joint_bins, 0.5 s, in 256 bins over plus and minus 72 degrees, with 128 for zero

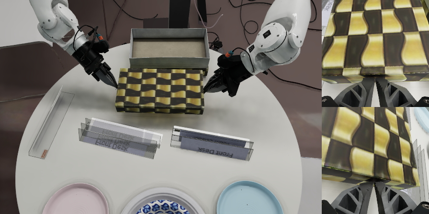R joints -18 -19 -19 -89 18 -19 16, 465 -235 79, 48 61 -63, 82 -5 57, 0. L joints 40 -57 -33 -66 -10 9 -66, 489 62 83, 4 -64 -77, -99 5 -10, 0. Camera 964 -94 803, -50 1 -87, 2 100 0

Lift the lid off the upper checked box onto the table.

121 120 126 138 126 123 120 0 130 123 130 139 130 119 132 0
